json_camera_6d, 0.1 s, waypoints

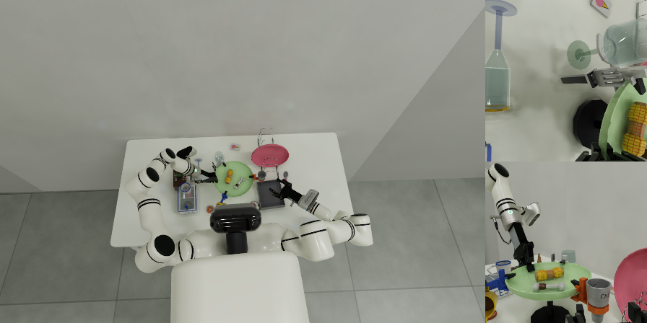R 158 114 1395, -78 -45 44, 61 -71 35, 56. L -135 95 1444, 56 33 76, 83 -33 -46, 6. Camera 1438, -1 -46 -89
{"right": {"position": [0.158, 0.114, 1.395], "rotation": [-0.153, -0.539, -0.828, 0.606, -0.713, 0.352], "gripper": 0.056}, "left": {"position": [-0.135, 0.095, 1.444], "rotation": [-0.098, -0.883, 0.460, 0.826, -0.330, -0.458], "gripper": 0.006}}

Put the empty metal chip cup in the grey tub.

{"right": {"position": [0.151, 0.108, 1.400], "rotation": [-0.192, -0.564, -0.803, 0.573, -0.729, 0.375], "gripper": 0.056}, "left": {"position": [-0.135, 0.095, 1.444], "rotation": [-0.104, -0.887, 0.449, 0.825, -0.329, -0.460], "gripper": 0.000}}
